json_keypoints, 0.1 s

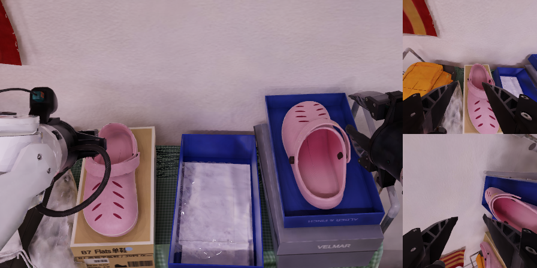R 650 -194 316, 88 29 -37, -36 -7 -93, 60. L 631 252 270, 69 0 -73, 2 -100 2, 59. Camera 177 40 861, 62 0 -78, 1 -100 0
{"right": {"points": [544.2, -229.1, 360.4, 664.7, -191.4, 353.5, 635.9, -197.1, 279.5]}, "left": {"points": [548.5, 252.5, 356.8, 631.5, 212.6, 270.4, 630.2, 291.3, 268.7]}}

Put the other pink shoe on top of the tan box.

{"right": {"points": [544.2, -228.9, 360.4, 664.8, -191.2, 353.8, 636.0, -197.0, 279.4]}, "left": {"points": [545.9, 254.1, 359.3, 629.4, 213.9, 273.4, 628.1, 293.7, 271.9]}}
